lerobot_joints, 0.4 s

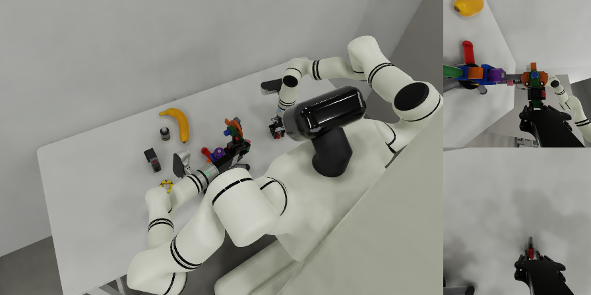R joints 62 90 -156 -56 84 59 50, 360 -211 19, 0 0 -100, -23 -97 0, 24. L joints -1 -96 119 81 48 58 203, 261 21 217, 24 -96 -17, 3 -17 99, 22. Camera -176 348 1035, 48 -27 -83, -49 -87 0
{"right_j1.pos": 62.4, "right_j2.pos": 89.8, "right_j3.pos": -156.0, "right_j4.pos": -55.7, "right_j5.pos": 84.2, "right_j6.pos": 59.2, "right_j7.pos": 50.1, "right_grip.pos": 40, "left_j1.pos": -0.7, "left_j2.pos": -96.4, "left_j3.pos": 119.3, "left_j4.pos": 81.1, "left_j5.pos": 48.0, "left_j6.pos": 57.6, "left_j7.pos": 203.5, "left_grip.pos": 36}

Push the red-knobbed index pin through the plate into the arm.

{"right_j1.pos": 62.2, "right_j2.pos": 90.8, "right_j3.pos": -156.1, "right_j4.pos": -54.3, "right_j5.pos": 84.1, "right_j6.pos": 58.7, "right_j7.pos": 49.5, "right_grip.pos": 41, "left_j1.pos": -0.7, "left_j2.pos": -96.4, "left_j3.pos": 119.3, "left_j4.pos": 81.1, "left_j5.pos": 48.0, "left_j6.pos": 57.6, "left_j7.pos": 203.5, "left_grip.pos": 0}
